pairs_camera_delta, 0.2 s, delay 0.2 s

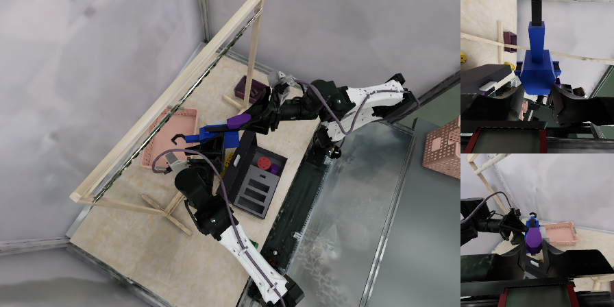R 39 -93 651, -100 5 -4, -6 -84 54, 34. L -32 -30 685, 5 -84 54, -3 -54 -84, 62. Camera 1007, 0 -31 -95

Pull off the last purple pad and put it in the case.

R: position x=+23 y=-7 z=-15 rotation rx=-0.7 ry=+0.7 rz=-0.8 grip=-34 | L: position x=+0 y=+2 z=+2 rotation rx=-0.3 ry=-0.2 rz=+0.1 grip=-40
